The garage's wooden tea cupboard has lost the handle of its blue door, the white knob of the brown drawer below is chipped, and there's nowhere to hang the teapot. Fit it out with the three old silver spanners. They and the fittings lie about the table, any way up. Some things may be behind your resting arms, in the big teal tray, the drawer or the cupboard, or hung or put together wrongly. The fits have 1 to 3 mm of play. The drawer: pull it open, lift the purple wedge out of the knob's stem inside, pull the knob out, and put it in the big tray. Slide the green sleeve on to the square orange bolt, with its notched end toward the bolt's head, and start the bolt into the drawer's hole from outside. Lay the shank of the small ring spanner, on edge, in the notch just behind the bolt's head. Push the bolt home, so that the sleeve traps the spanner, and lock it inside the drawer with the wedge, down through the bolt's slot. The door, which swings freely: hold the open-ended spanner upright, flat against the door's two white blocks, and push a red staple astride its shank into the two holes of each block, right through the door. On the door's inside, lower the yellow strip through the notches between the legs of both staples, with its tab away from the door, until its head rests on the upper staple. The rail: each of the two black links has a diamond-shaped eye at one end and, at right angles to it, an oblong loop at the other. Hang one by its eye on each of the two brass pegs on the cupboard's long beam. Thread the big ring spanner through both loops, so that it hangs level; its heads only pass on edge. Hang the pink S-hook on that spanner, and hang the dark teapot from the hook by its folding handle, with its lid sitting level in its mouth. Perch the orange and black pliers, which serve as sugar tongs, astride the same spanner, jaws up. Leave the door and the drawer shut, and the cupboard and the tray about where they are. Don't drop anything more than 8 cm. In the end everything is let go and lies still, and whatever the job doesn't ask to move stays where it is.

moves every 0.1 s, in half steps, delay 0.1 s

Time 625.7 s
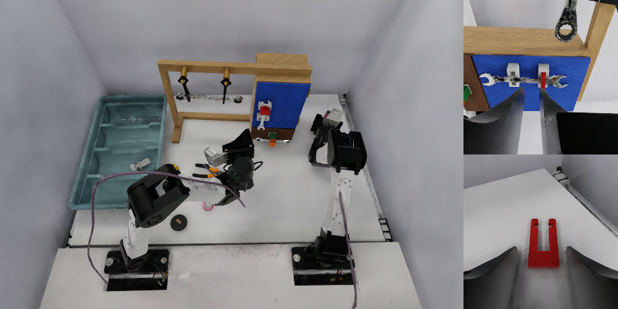C558 R607734439541507591591501459057 L511685386486500599497400499020

R500506498
R500506498
R500506498
R500506498
R500506498
R500506498
R500506498
R500506498
R500506498
R500506498
R500506498
R500506498
R500506498
R500506498
R500506498
R500506498
R500506498
R498506498
R500506498
R500506498
R500506498
R500506498
R500506498498500500460
R500506498498500500460
R498506498498500500460
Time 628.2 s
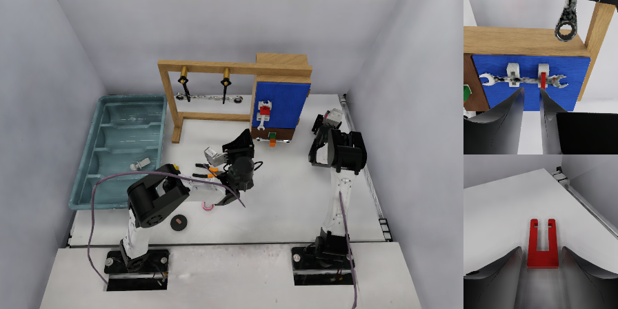C558 R608734439541507591591500459040 L511685386486500599497400499020

R496504498498500502467
R496504498498500502467
R496506498498500502467
R496492498 L502500502502510510500
